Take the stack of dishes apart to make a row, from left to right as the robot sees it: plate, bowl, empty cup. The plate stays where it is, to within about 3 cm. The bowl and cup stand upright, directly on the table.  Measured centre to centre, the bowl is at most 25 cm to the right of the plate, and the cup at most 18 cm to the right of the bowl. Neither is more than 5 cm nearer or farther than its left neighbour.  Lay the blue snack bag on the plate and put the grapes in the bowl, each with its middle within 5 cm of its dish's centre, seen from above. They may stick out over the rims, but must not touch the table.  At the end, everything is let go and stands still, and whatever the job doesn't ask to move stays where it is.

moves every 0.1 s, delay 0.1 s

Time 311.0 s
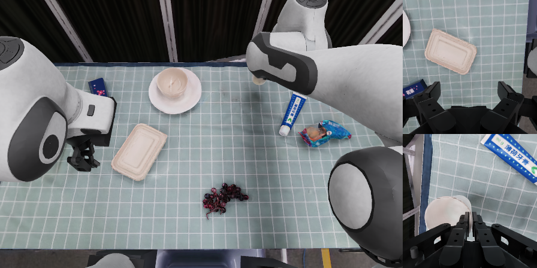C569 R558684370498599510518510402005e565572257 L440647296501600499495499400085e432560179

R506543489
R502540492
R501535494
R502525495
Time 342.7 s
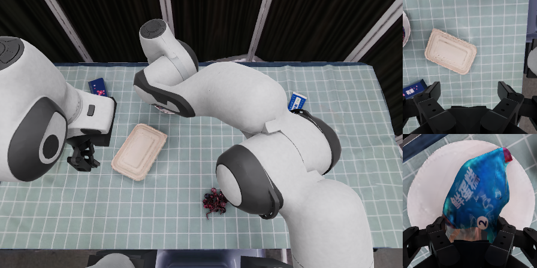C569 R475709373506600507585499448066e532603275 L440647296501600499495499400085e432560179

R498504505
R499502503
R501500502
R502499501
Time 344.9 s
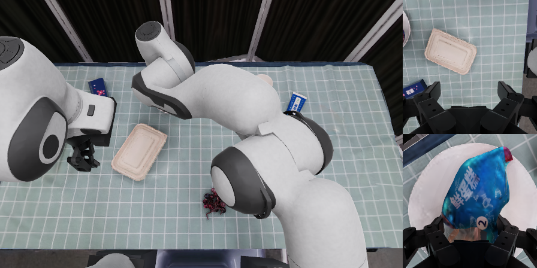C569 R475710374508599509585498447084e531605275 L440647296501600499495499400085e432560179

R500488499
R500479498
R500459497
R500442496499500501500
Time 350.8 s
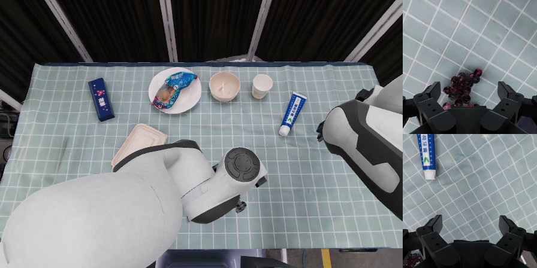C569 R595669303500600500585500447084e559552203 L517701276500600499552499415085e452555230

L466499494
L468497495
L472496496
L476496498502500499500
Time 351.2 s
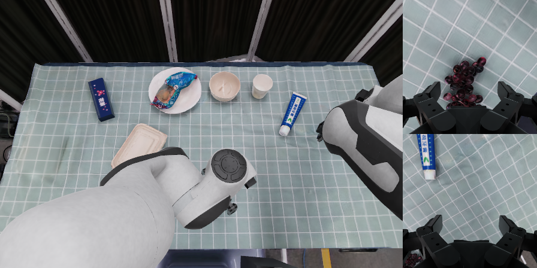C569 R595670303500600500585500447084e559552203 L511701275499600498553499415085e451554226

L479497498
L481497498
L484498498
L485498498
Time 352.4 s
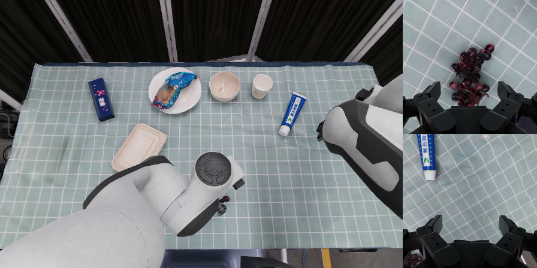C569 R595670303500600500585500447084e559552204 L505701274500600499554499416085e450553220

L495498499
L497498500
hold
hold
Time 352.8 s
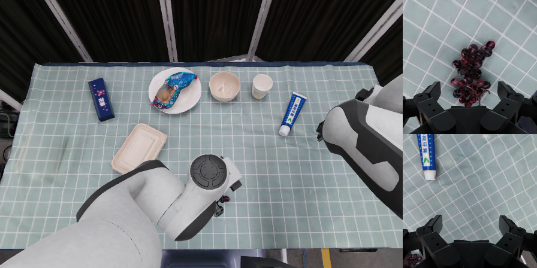C569 R595670303500600500585500447084e559552204 L503700274500600501554501416085e450553217

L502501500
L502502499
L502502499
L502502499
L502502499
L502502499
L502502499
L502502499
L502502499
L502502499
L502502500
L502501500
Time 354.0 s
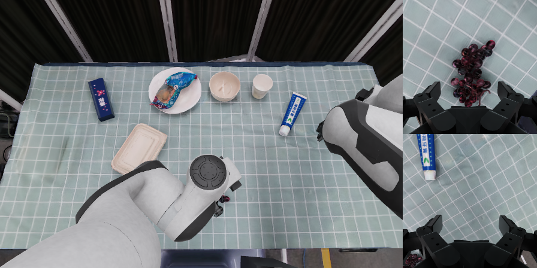C569 R595670303500600500585500447084e559552204 L503700273500600500554500416085e450553217

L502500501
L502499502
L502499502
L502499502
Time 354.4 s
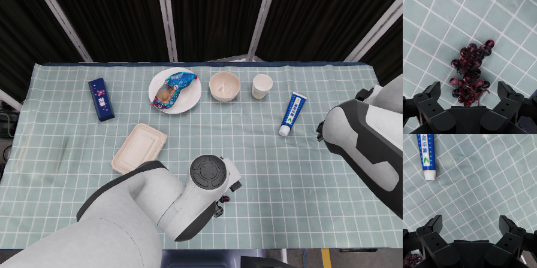C569 R595670303500600500585500447084e559552204 L504700273500600500554500416085e450553218

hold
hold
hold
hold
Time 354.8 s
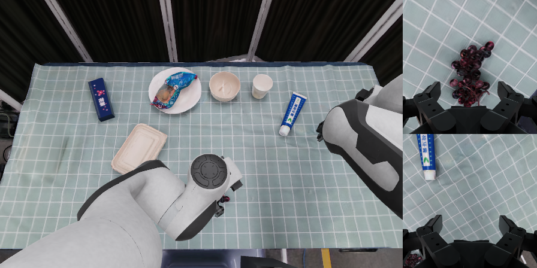C569 R595670303500600500585500447084e559552204 L504700274500600500554500416085e450553219

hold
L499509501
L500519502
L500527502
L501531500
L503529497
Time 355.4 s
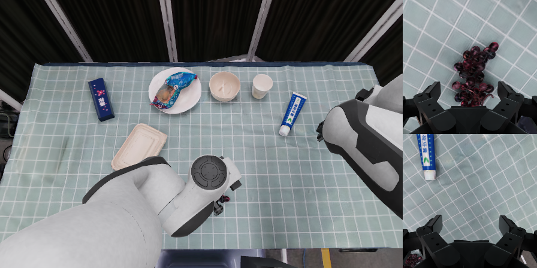C569 R595670303500600500585500447084e559552204 L504706275500600501553501415085e450555228

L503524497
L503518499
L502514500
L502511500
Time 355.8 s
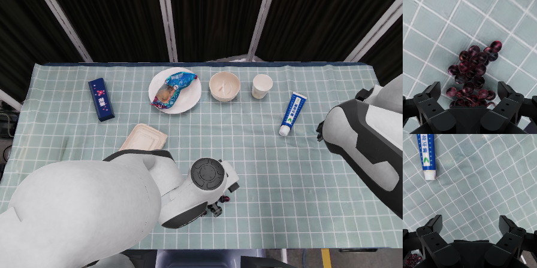C569 R595670303500600500585500447084e559552204 L504712274500600499554499416085e450557238

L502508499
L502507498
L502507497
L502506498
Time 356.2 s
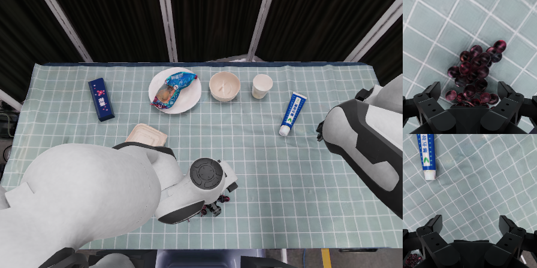C569 R595670303500600500585500447084e559552204 L503715274500600499554499416085e451558242

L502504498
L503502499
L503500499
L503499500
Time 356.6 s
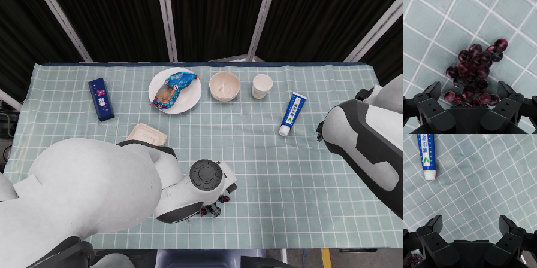C569 R595670303500600500585500447084e559552204 L503716274500600498554498416085e451559244

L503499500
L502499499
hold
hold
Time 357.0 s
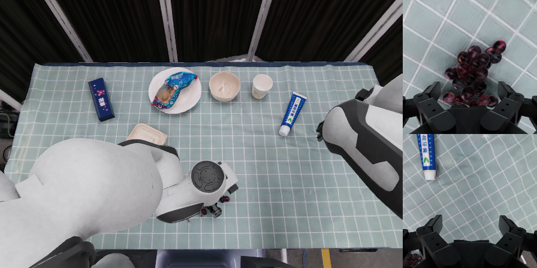C569 R595670303500600500585500447084e559552204 L504716273500600499554499416085e452559244

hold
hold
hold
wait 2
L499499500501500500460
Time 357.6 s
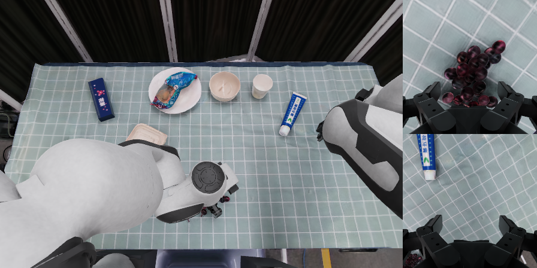C569 R595670303500600500585500447084e559552204 L504716274500600499554500416085e452559244

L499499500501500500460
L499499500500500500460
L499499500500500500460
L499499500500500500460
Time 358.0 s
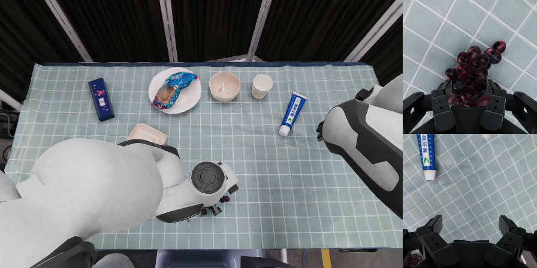C569 R595670303500600500585500447084e559552204 L504716274500600500554500416045e452559244

L499498499500500501460
L499498499500500501460
L499498499500500501460
L499498499
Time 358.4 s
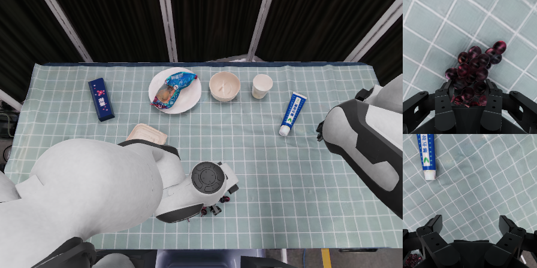C569 R595670303500600500585500447084e559552204 L504716274500600500554500416045e452559243

L499498499
L499498499
L499498499
L499491499
L498485499
L498472501
L494463503
L490461505503502501490
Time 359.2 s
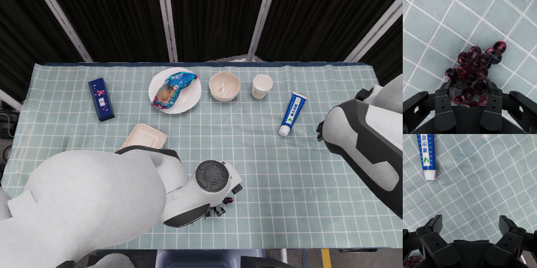C569 R595670303500600500585500447084e559552204 L507709272501600497556496417045e451556234

L486463506504502501490
L485475505504502502490
L487486504503502501490
L490495501
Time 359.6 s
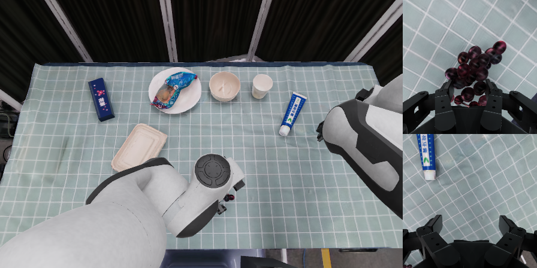C569 R595670303500600500585500447084e559552204 L505701274500600500555500417045e450554221

L493501498
L495502498
L496502499
L497501500
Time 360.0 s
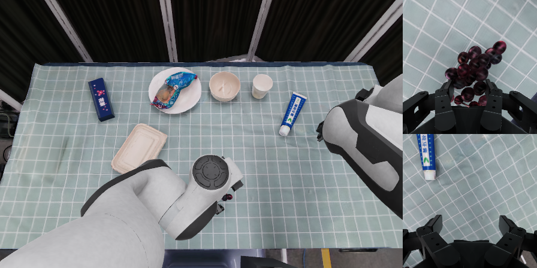C569 R595670303500600500585500447084e559552204 L504701273500600500554500416045e450553219

hold
hold
hold
L500499502
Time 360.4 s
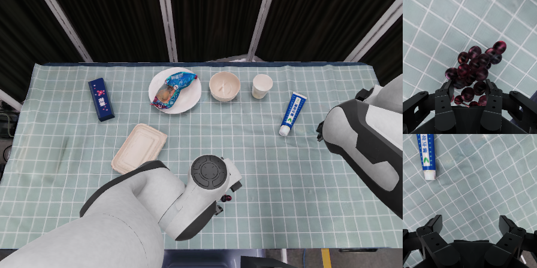C569 R595670303500600500585500447084e559552204 L504702273500600499554499416045e450553219

L500499502
hold
hold
hold
hold
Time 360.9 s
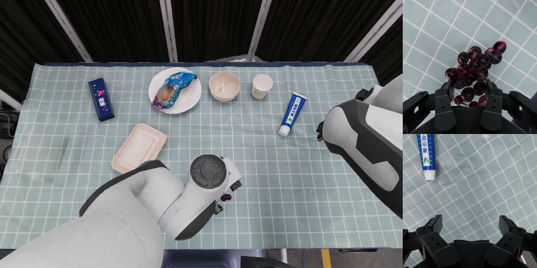C569 R595670303500600500585500447084e559552204 L504701274500600500554500416045e450553219

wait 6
L501497510500502502490
L503493521500505504490
L506486543500511507490
L509480563499515510490
L513479580498517512490
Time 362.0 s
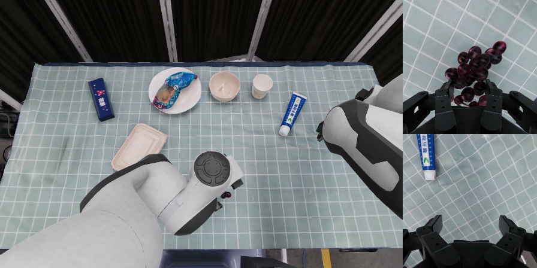C569 R595670303500600500585500447084e559552204 L504696284493600504542507410045e450554223

L517482589496517513490
L519490593495518513490
L520497594494518512490
L519504596494519512490
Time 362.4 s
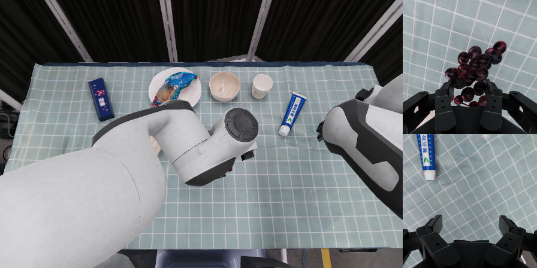C569 R595670303500600500585500447084e559552204 L507688308481598507522511403045e449558238

L517508597494520513490
L517510598495520514490
L516510600497520515490
L515510602498520515490
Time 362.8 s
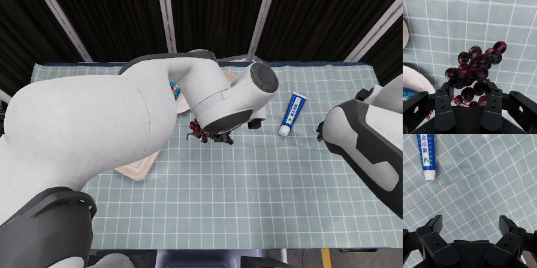C569 R595670303500600500585500447084e559552204 L512687333471595509498509400045e452568258

L513510603499520515490
L511510601500518515490
L508511600500517515490
L505511589500514514490
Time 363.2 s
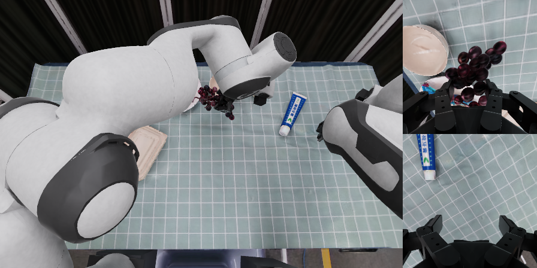C569 R595670303500600500585500447084e559552204 L516686355463592515477507403045e459579270

L502512580501512512490
L500517570501509511490
L498522564501508511490
L495530551502504509490
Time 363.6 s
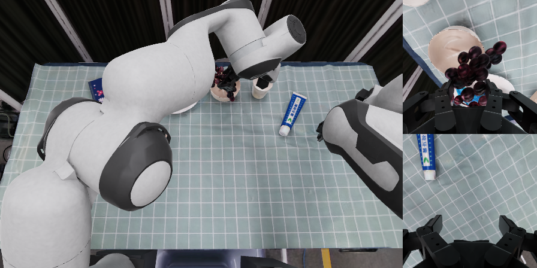C569 R595670303500600500585500447084e559552204 L521687374458588521461503408045e467595278

L494537540502501507490
L490539527502498505490
L486536518502497505490
L483529514502497505490
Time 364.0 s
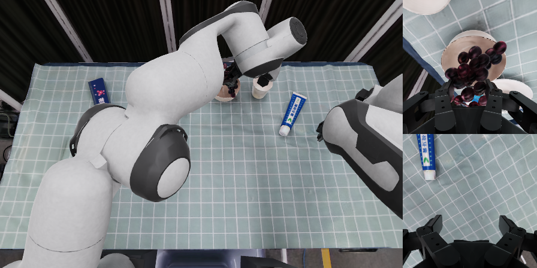C569 R595670303500600500585500447084e559552204 L523696377457588521459501409045e471603281

L483524513503497504490
L483517514504497504490
L484513516505497503490
L484512516505497503490
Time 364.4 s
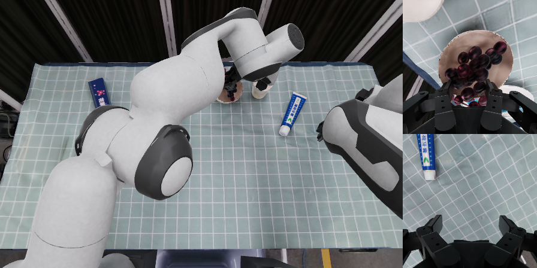C569 R595670303500600500585500447084e559552204 L522698377456588520459500409045e472605281

L484512516505497503490
L484512515504497503490
L484512515504497503490
L487512513504497502490
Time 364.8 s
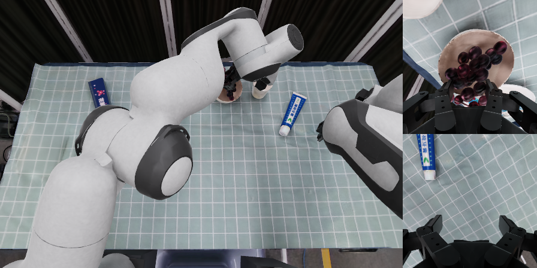C569 R595670303500600500585500447084e559552204 L520699378454586522459501409045e471606282

L491510510503497501490
L496505507
L500501504
L502497502
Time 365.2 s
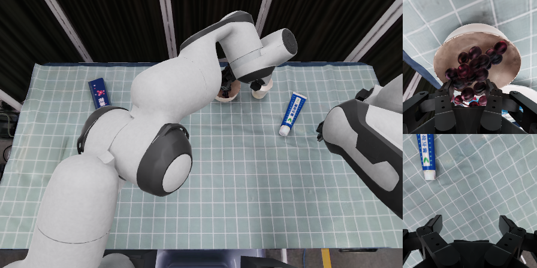C569 R595670303500600500585500447084e559552204 L518702381453585522462503408045e471608283

L503496500
L503497498
L502498497
L500499497
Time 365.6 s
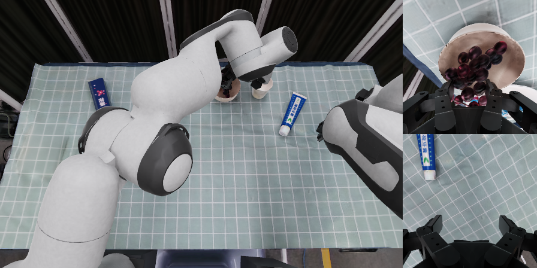C569 R595670303500600500585500447084e559552204 L519701381454586523461504408045e471608283

L498500497
L497500498
L497500498
L497500498
L498500498
L498500498
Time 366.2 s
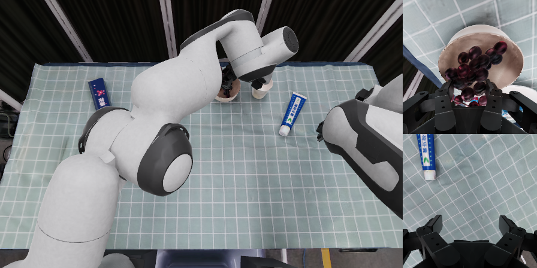C569 R595670303500600500585500447084e559552204 L519701381454586523462504408045e471608283

hold
hold
hold
L499500499499500500517
L500499499499500500517
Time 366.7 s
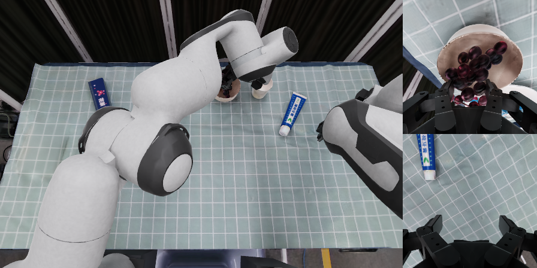C569 R595670303500600500585500447084e559552204 L518702381453586522462503408045e471608283

L500499499500500500517
L501498500500501500513
L504490498
L507481497
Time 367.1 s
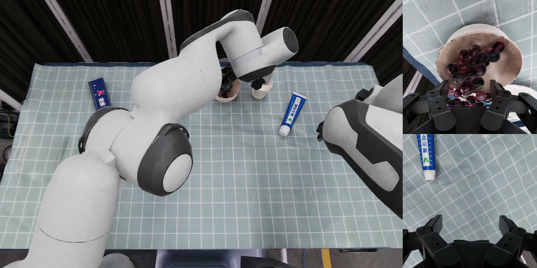C569 R595670303500600500585500447084e559552204 L518702381453586522462503408062e471608283

L507464496499500498523
L507448496497500496523
L507438495492500486522
L507434494487500476510
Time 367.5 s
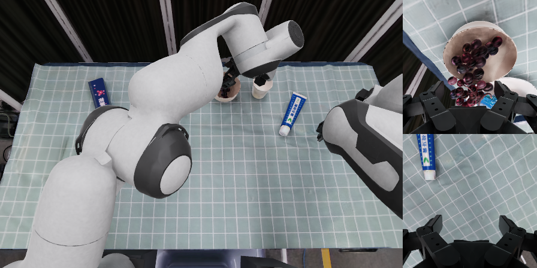C569 R595670303500600500585500447084e559552204 L521691380456587522462504408084e469603282

L504435495484500469500
L500437495483501466500
L501448495485501469500
L504458494487501472500
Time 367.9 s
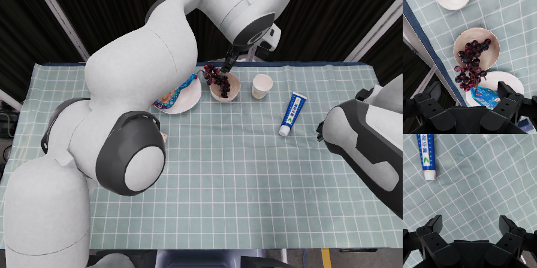C569 R595670303500600500585500447084e559552204 L521670380483598508464501407084e460594281

L508478493491502481500
L511492493494502488500
L512501493497502493500
L512504493497502495500
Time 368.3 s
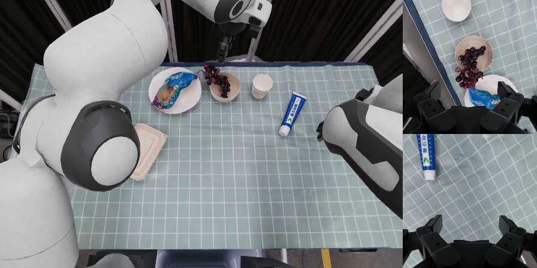C569 R595670303500600500585500447084e559552204 L520663380496600502465500406084e454590281

L510503495498502495500
L509501498498501495500
L506500500499501496500
L502500502
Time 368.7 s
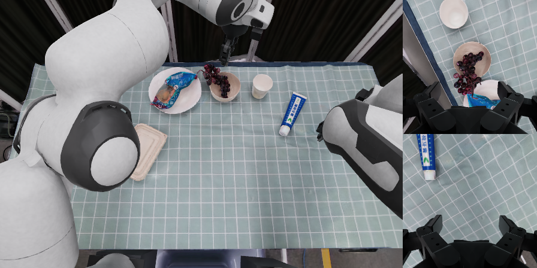C569 R595670303500600500585500447084e559552204 L523664378499600500463499407084e454590281

L499500502
L498500502
L498500501
hold
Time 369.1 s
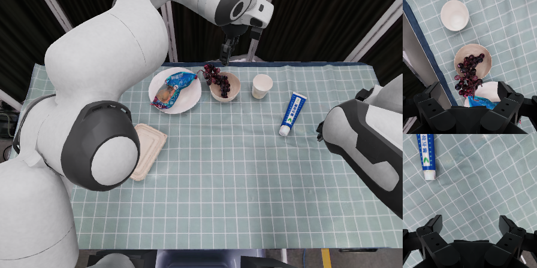C569 R595670303500600500585500447084e559552204 L523664378500600500463500407084e454590281

hold
hold
hold
hold
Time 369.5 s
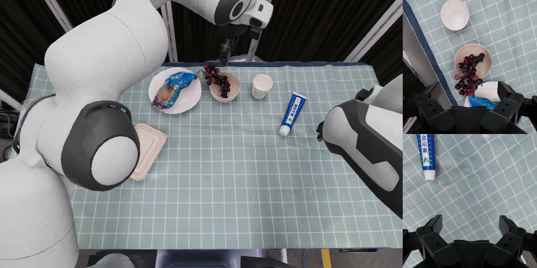C569 R595670303500600500585500447084e559552204 L523664378500600500463500407084e453591281

hold
hold
hold
hold
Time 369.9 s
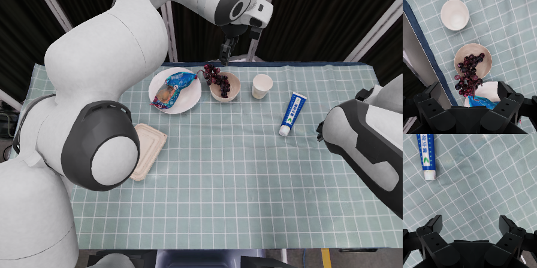C569 R595670303500600500585500447084e559552204 L523664379500600500463500407084e453590281

hold
hold
hold
hold
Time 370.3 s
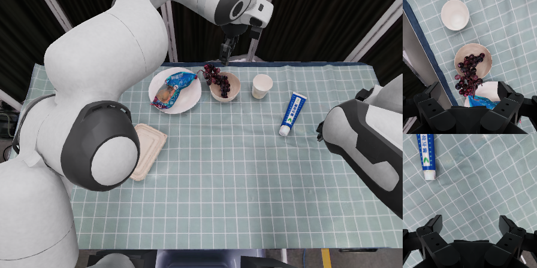C569 R595670303500600500585500447084e559552204 L523664379500600500463500407084e453590281

done
